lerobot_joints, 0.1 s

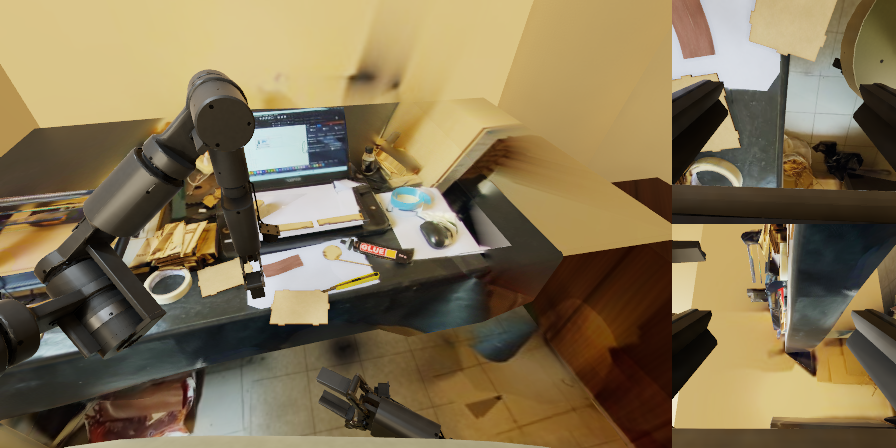R joints -120 91 77 -102 96 52 -22, 353 25 15, 45 89 -1, 0 -1 -100, 78. L joints -150 -107 135 -79 -41 127 8, 507 150 119, 0 0 -100, -96 -29 0, 78. Torso joints 0. Base. Camera 116 -1 598, 75 0 -66, 1 -100 1
{"right_j1.pos": -120.4, "right_j2.pos": 90.7, "right_j3.pos": 77.1, "right_j4.pos": -102.3, "right_j5.pos": 95.7, "right_j6.pos": 52.3, "right_j7.pos": -21.7, "right_grip.pos": 100, "left_j1.pos": -150.2, "left_j2.pos": -106.6, "left_j3.pos": 135.4, "left_j4.pos": -78.6, "left_j5.pos": -40.8, "left_j6.pos": 127.1, "left_j7.pos": 7.7, "left_grip.pos": 100, "t1.pos": 0.0, "forward.pos": 0.0, "left.pos": 0.0, "turn_left.pos": 0.0}

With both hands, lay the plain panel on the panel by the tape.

{"right_j1.pos": -120.4, "right_j2.pos": 90.7, "right_j3.pos": 77.1, "right_j4.pos": -102.3, "right_j5.pos": 95.7, "right_j6.pos": 52.3, "right_j7.pos": -21.7, "right_grip.pos": 100, "left_j1.pos": -150.2, "left_j2.pos": -106.6, "left_j3.pos": 135.4, "left_j4.pos": -78.6, "left_j5.pos": -40.8, "left_j6.pos": 127.1, "left_j7.pos": 7.7, "left_grip.pos": 100, "t1.pos": 0.0, "forward.pos": 9.5, "left.pos": 2.0, "turn_left.pos": -1.0}
